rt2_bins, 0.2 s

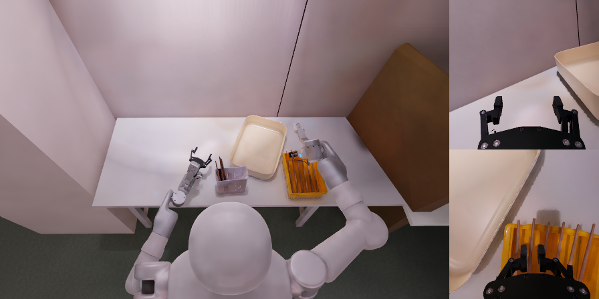R 575 -360 124, 48 1 -87, 12 -99 6, 15. L 588 97 137, 90 -43 8, -39 -88 -26, 69. Camera -81 16 1206, 54 -2 -84, -4 -100 0

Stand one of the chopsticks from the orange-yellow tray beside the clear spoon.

0 129 125 127 137 137 114 199 128 128 128 128 128 128 0
